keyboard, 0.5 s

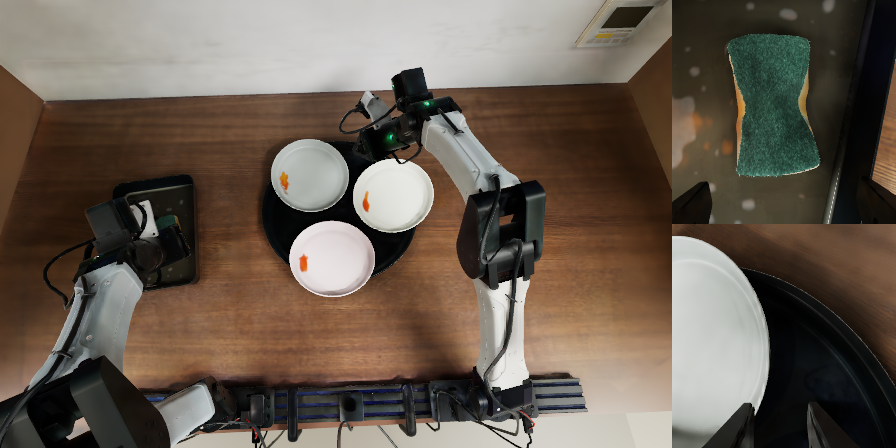R 56 712 461, -56 80 23, 73 34 60, 26. L -354 715 228, -17 89 42, 92 -1 40, 69. Camera 794, 0 93 36, 100 0 0

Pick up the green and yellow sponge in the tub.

R> x1 L> x1
